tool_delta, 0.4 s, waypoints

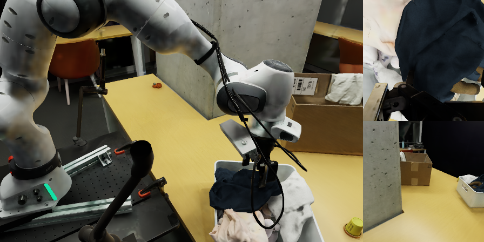R 214 552 542, -2 100 -2, -29 1 96, 89. Camera 803, 0 55 84, 100 0 0

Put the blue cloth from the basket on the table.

R492496523499497499500
